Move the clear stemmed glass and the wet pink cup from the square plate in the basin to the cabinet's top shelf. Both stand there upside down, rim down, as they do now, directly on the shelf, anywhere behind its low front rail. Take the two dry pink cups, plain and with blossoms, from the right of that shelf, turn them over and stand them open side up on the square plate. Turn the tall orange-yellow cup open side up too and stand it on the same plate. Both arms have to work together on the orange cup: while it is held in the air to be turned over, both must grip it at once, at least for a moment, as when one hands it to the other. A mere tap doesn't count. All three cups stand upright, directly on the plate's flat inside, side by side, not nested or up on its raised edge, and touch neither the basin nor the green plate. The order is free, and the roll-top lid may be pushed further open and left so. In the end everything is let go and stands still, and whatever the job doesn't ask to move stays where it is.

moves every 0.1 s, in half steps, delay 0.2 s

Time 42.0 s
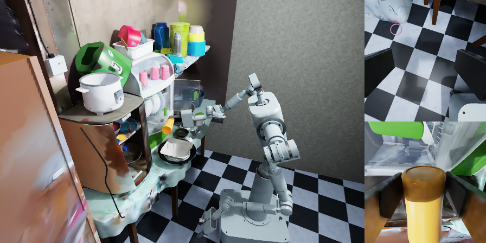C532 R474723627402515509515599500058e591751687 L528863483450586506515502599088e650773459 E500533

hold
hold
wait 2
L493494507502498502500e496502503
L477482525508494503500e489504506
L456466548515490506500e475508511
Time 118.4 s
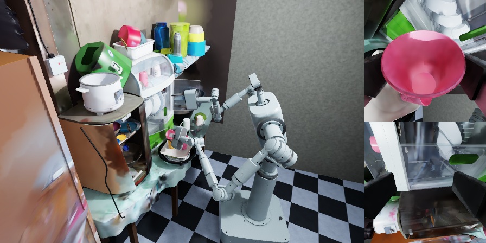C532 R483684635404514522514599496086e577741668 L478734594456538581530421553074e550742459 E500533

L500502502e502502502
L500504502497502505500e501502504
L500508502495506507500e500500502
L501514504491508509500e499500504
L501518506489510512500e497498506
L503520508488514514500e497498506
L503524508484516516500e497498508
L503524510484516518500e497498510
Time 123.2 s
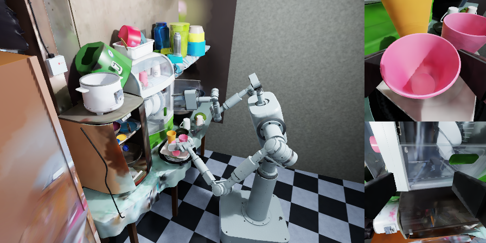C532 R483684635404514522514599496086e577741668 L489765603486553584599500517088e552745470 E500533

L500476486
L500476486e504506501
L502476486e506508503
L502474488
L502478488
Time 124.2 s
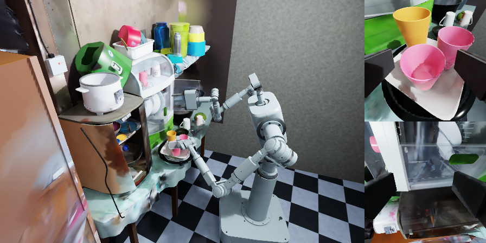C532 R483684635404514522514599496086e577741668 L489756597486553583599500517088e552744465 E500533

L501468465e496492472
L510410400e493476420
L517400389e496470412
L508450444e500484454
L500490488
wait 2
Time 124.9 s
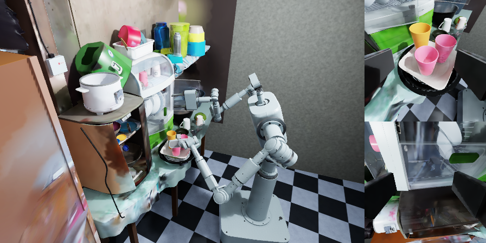C532 R482684634403514522514599496086e577741668 L491740579485553584598501518088e551740454 E500533

hold
hold
hold
hold
hold
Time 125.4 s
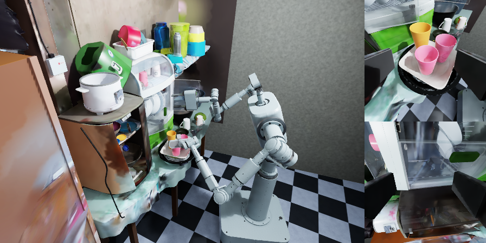C532 R482684633403514522514599496086e577741668 L491740579484553584598500518088e551740453 E500533

hold
hold
hold
hold
hold
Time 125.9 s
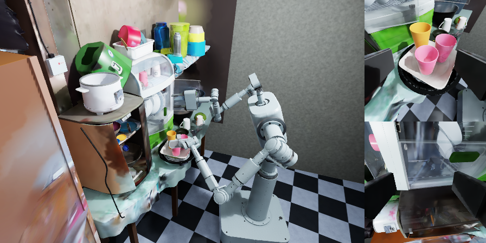C532 R482684633403514522514599496086e577741668 L491740579485553584598500518088e551740453 E500533

hold
hold
hold
hold
hold
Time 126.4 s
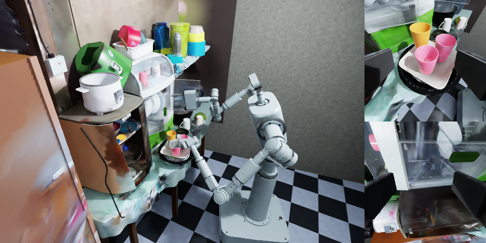C532 R482684633403514522514599496086e577741668 L491740579485553584598500518088e551740453 E500533

done
